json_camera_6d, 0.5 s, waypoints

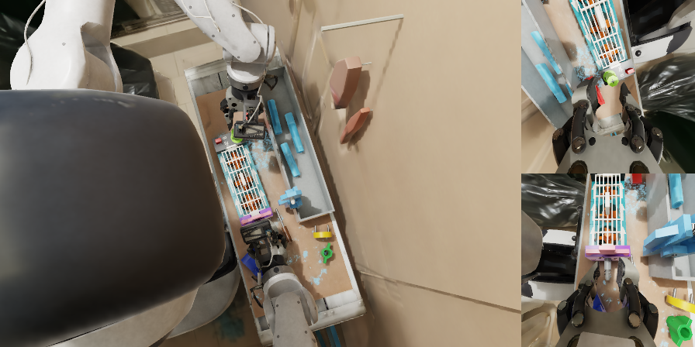R 1 139 988, -26 -62 74, 95 -32 6, 31. L -54 -121 974, -12 58 81, -99 -3 -12, 35. Camera 1056, 0 -19 -98
{"right": {"position": [0.001, 0.139, 0.988], "rotation": [-0.204, -0.715, -0.669, 0.945, -0.322, 0.056], "gripper": 0.031}, "left": {"position": [-0.054, -0.121, 0.974], "rotation": [0.044, 0.815, -0.577, -0.992, -0.031, -0.120], "gripper": 0.035}}

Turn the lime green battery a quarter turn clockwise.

{"right": {"position": [0.000, 0.139, 0.988], "rotation": [-0.203, -0.714, -0.670, 0.945, -0.322, 0.057], "gripper": 0.032}, "left": {"position": [-0.065, -0.110, 0.981], "rotation": [0.335, 0.879, -0.338, -0.941, 0.332, -0.068], "gripper": 0.036}}
